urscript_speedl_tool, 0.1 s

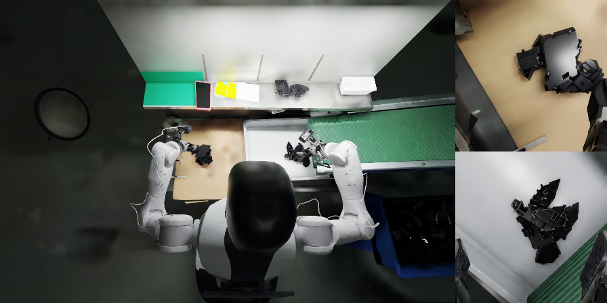R 403 1100 375, -40 82 41, 72 0 70, 104. L -222 1122 414, 28 80 53, 88 0 -47, 104. Camera 1325, -1 95 30, 100 1 0

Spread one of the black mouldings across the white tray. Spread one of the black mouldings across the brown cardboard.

speedl(in_tool([-0.027, -0.008, 0.022, 0.06, -0.23, -0.14]), a=5) # right
rq_move(36) # right
speedl(in_tool([0.000, 0.019, 0.012, -0.01, -0.10, 0.09]), a=5) # left
rq_move(36) # left
